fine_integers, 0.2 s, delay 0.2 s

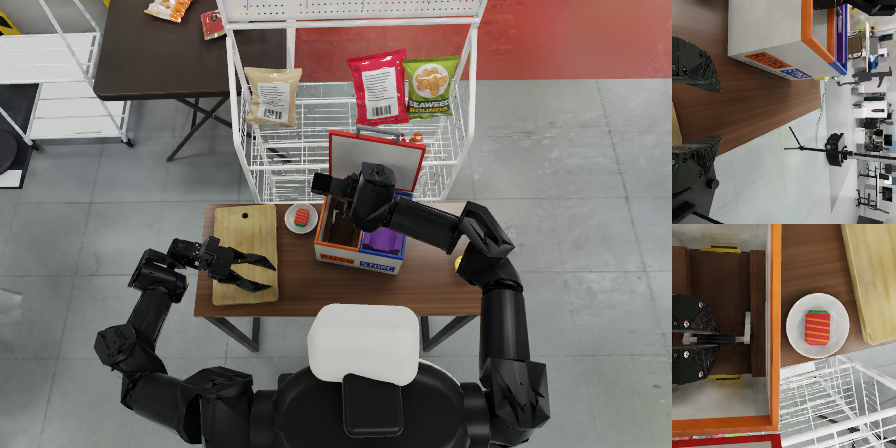R 543 8 122, 17 17 -97, 97 -22 13, 12. L 362 222 109, -20 -89 -41, -98 22 0, 47. Camera 9 43 1347, 38 0 -93, -3 -100 -1
54343,833,12161,-24035,-19470,-3807,1244,36170,22224,10928,13160,-16376,8446,4675

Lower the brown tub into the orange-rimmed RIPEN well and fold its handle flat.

54834,607,10727,-24167,-19676,-4044,0,36167,22221,10929,13171,-16375,8438,4808
